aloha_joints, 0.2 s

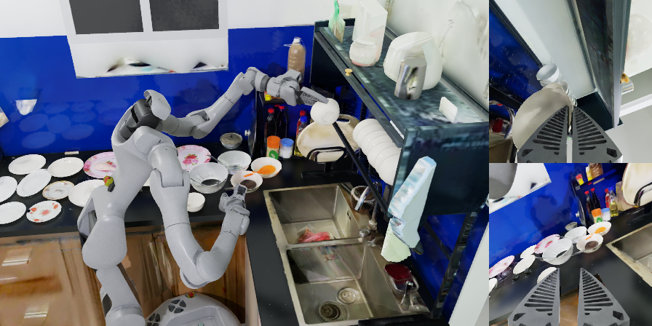R joints -62 -62 -26 -138 59 -30 13, 301 80 228, 22 88 -43, 84 -40 -38, 35. L joints 8 23 7 -99 -136 45 46, 657 -24 663, 58 -82 -5, -31 -27 91, 5. Camera -217 -1385 1468, 31 77 -56, 93 -37 0
[0.131, 0.401, 0.130, -1.736, -2.380, 0.783, 0.811, 0.05, -1.085, -1.075, -0.447, -2.416, 1.022, -0.522, 0.234, 0.29]

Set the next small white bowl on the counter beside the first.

[0.172, 0.421, 0.107, -1.795, -2.395, 0.779, 0.830, 0.00, -1.085, -1.075, -0.447, -2.416, 1.022, -0.522, 0.234, 0.30]
